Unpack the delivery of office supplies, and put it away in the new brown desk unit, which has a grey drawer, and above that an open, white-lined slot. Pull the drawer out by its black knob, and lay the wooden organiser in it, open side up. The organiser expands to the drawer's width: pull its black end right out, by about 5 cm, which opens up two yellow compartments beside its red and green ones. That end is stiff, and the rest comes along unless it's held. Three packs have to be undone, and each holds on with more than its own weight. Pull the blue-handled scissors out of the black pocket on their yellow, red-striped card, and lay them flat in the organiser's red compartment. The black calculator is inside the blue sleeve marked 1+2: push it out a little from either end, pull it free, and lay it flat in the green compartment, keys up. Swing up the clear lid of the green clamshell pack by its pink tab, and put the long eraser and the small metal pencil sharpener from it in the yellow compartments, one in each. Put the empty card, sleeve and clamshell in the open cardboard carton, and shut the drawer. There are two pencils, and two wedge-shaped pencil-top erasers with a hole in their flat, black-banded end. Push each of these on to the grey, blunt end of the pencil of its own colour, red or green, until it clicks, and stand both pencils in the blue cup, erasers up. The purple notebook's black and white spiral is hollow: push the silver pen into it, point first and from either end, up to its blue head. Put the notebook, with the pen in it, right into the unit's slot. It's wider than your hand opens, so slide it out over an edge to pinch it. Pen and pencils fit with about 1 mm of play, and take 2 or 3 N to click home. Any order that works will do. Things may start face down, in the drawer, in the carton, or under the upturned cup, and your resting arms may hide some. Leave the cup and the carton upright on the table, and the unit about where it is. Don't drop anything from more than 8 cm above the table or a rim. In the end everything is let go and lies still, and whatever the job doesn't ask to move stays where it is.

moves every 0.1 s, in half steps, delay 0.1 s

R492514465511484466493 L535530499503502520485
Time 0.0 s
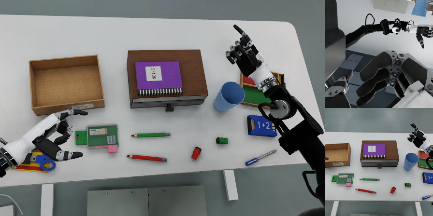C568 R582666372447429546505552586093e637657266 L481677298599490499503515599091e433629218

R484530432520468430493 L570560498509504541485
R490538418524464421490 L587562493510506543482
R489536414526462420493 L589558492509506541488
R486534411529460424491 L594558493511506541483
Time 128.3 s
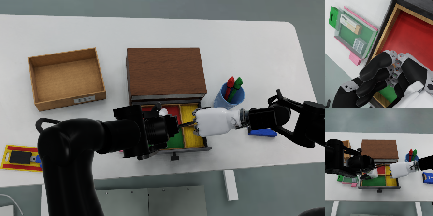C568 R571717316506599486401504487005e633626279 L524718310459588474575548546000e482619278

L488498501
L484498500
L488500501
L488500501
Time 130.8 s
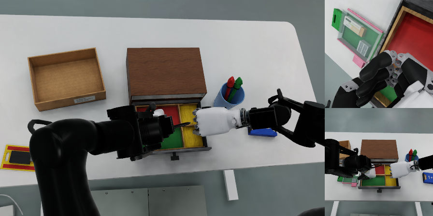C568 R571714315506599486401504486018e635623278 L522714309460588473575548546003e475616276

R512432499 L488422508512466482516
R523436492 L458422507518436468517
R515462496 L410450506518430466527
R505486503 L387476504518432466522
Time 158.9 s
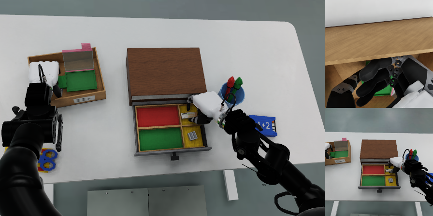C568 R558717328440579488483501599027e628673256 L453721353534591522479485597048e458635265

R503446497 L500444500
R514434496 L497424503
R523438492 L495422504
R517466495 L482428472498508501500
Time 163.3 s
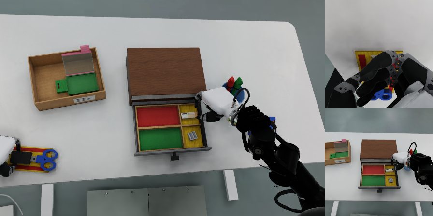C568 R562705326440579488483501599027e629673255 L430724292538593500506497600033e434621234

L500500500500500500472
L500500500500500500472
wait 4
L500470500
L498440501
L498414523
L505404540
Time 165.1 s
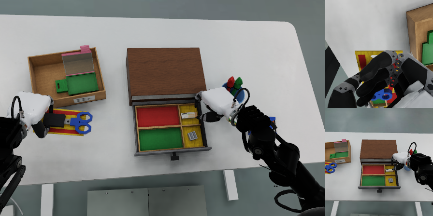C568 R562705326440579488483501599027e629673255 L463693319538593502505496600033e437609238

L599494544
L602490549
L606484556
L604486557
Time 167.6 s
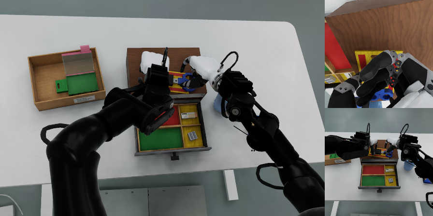C568 R548697350428570500502502600039e612663270 L532701353538593500506497600033e484626278

R500518500
R500516500
R500516500
R502516499e508492506
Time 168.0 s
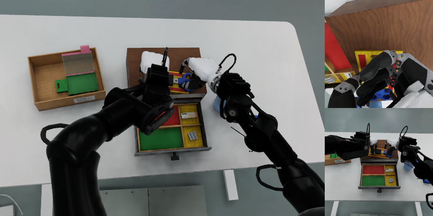C568 R548700350428570500502502600039e612663270 L532701353538593500506497600033e484626278

R502510499e508490508
R507502504
hold
R501500502498500499491
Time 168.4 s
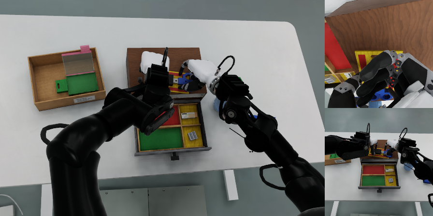C568 R548701350428570500502502600039e613663270 L532701353538593500506497600033e484626278

R501502502498500501491
R500502500500500500486
R499504498500500500489
hold
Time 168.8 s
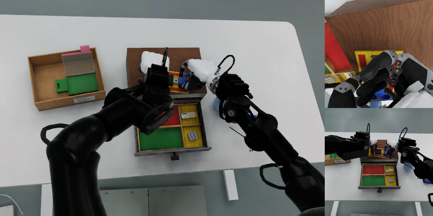C568 R548702350428570500502503600024e613663270 L532701353538593500506497600033e484626278

hold
R500502500500500500478
R500502500500500500478
R500500500500500500484
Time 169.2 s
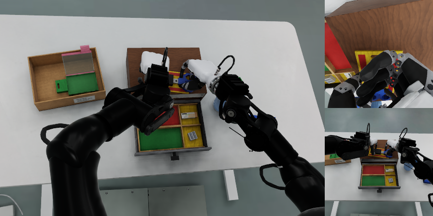C568 R548702350428570500502502600021e613663270 L532701353538593500506497600033e484626278

R500500500500500500484
R500500500500500500484
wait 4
R502498499 L492496500
R506496498 L482492501
R508494500 L469488502
R511492501 L462484506
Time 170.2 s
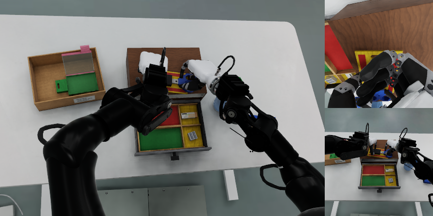C568 R549701350428570499502502600021e614663270 L529701352538593500506498600033e481625278

R513490501 L454482506
R515488500 L446480508
R519488501e522490504 L465484508
R519488501e524488506 L487490506
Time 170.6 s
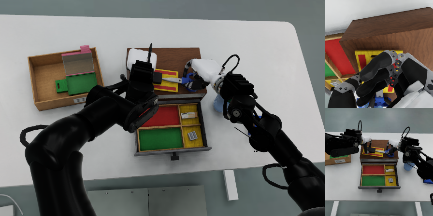C568 R552700349428570499502503600021e616662270 L521699353538593500506498600033e477622277

R513490503 L500494500e504486501
R504494501 L501494502e504486501
L506488507
hold
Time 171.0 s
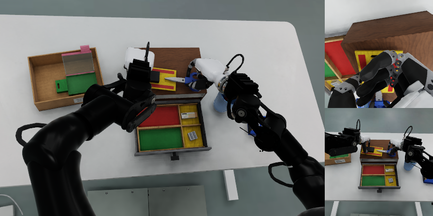C568 R553699350428570500502502600021e618661271 L521698353538593500506497600033e476621277

hold
hold
hold
hold
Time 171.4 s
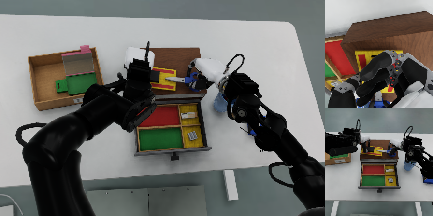C568 R553699350428570500502502600021e619662270 L521698353538593500506497600033e475621276

R487480475500494500490 L467496501
R476462451502488499490 L432492502500496500490
R454482432504486499490 L396478506500488500490
R444514424502486499490 L385470502500486500490
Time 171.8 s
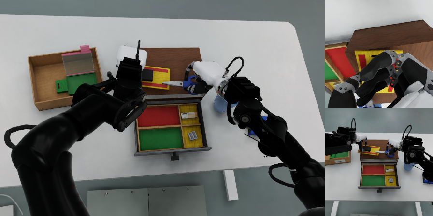C568 R549694342431572498496499600021e618665267 L511696353538592501504498600033e470619274

R428542412497484505490 L378470502501486502490
R438550424501486502490 L378472500501488502490
R456566446500488500490 L376478501501488502490
R475574468500488500490 L374484501500488500490
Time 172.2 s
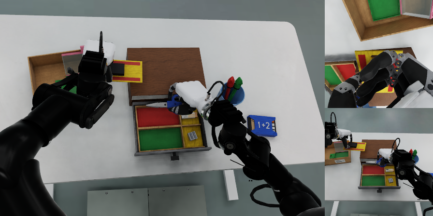C568 R537704327429570490485499599021e613673260 L488691353538593504497497600033e459615268

R494550487499494498490 L373496499500488500490
R503518497 L373506497499486502490
R501502502 L381526495499484502490
L387542495499484502490
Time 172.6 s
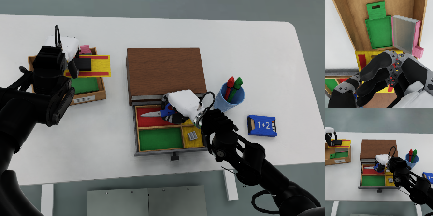C568 R536710325430571488483500599021e614675258 L464691354537592507488497599033e454616264

L421570492499486502490
L457588493499488502490
L492564492
L500526494
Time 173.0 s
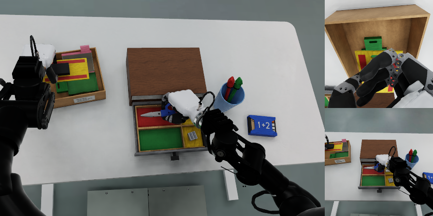C568 R536710325430571488483500599021e614675258 L453704353535593509481498598033e454623264

hold
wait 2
R500514500 L499524498
R500526500 L497544497
R501526498 L500544494
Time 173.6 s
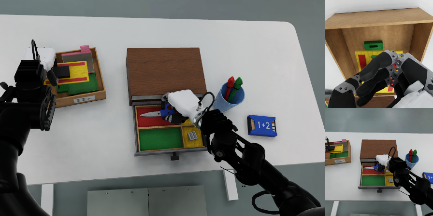C568 R536713326430571488483499599021e614675257 L453709353535593510480497598033e455627265

R501522498 L501536496
R499520498 L501530498
R501518498 L501528498
R501514498e508494508 L502518499
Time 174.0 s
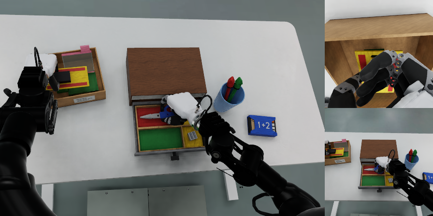C568 R536716326430570489483498599021e614675257 L453714352535593509481498598033e457631266

R501512496e509492510 L502514499
R505510496 L502514499
R503498503 L501514498
L502514499
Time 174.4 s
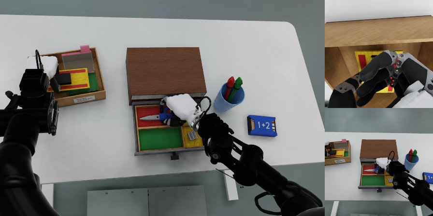C568 R536717325430571488483500598021e615674258 L453717352535593509481498598033e459634266

L502514499
L502514499
L502510499
L501504498
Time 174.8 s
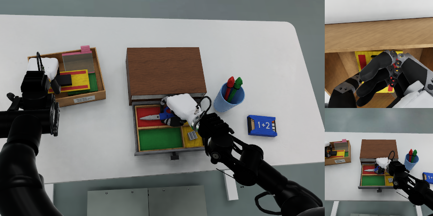C568 R536717325430571488483500598021e615674258 L453719353535593509481497598033e460636266

hold
R500500500501500502516 L498500499499500498518
R500500500501500502516 L494500502500500500518
R499500498498500501512e504494507 L496502499500500500514
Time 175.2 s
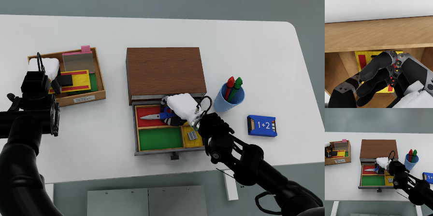C568 R536717325430570488483500599026e615674258 L453719353536593510481497598039e460636266

Re504494507 L503502497500500500505
hold
L496498501
L497498503
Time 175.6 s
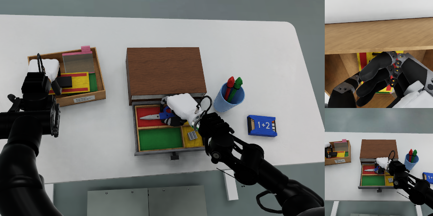C568 R536717325430570488483500599026e616674259 L453719352536593510480497598040e460636266

hold
hold
hold
hold
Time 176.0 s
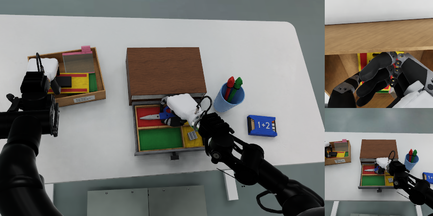C568 R536717325430570488483500599026e616674259 L453719352536593510480497598040e460636266

hold
hold
R500470500 L500470500
R500440500 L500440500
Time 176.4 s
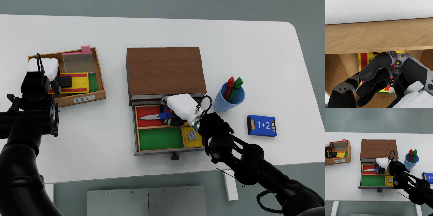C568 R536714325430571487483501599026e618673259 L454716352536593509481498598040e458632266

R513412503514494507512 L493418504501500498500
R530402502524488512512 L490416503
R563418502522490506514 L514416482504496468518
R583432500521494501511 L540416462506494438518
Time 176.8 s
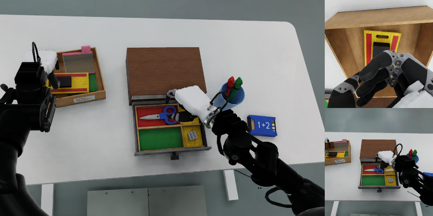C568 R544695325427568493477485596041e629670258 L459700350552585510481500598051e450623260

R597450499519496493513 L541438439503494443518
R603462497516498489510 L548460427502494454512
R609474497513502486512 L562470423501496456514
R611482497512504482509 L562476423502496460511
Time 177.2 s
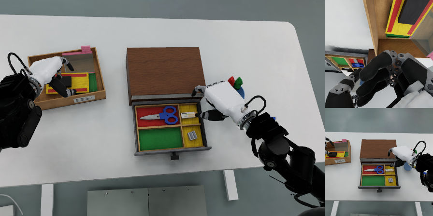C568 R565687325432574501474476594054e645665252 L473692336578561513479506598069e441618248

R611490497507506479512e561474458 L564480424502496462514
R613496496506506478509e557472458 L568482421500496463511
R611504497502508477511 L568480423500496463509
R613510496500510475509 L568480423500496463506
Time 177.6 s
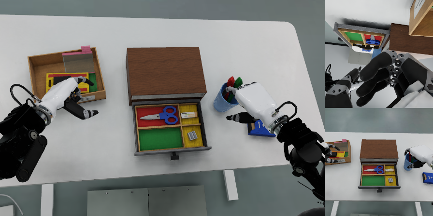C568 R587686324445583506475477594066e657658244 L489687321592536516480510597081e436618239

R609514495498510478512 L568480423500496461500
R611520495496510476509 L571478425499496459500
R609530495492514479512 L537488455500498477500
R609538497489518482510 L506502484e496508486
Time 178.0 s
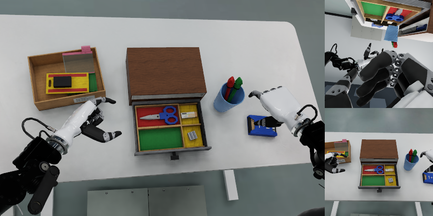C568 R609690323459591507480484597080e664650238 L501683310597516517481513597082e435619235

R601550497486518487507 L494500502e497506490
R596558497485520490505 L495508495
R582574496481522497500 L496504499
R567588496480522501500
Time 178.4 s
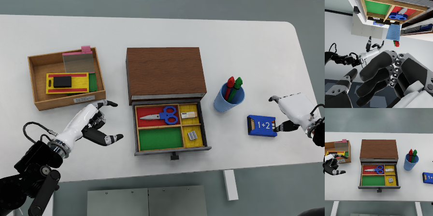C568 R627703323464593502494496600084e665649235 L500684309597516517481514597082e434620234

R538592496483516505500
R516590498486512508500
R503554497493506506500
R499516498
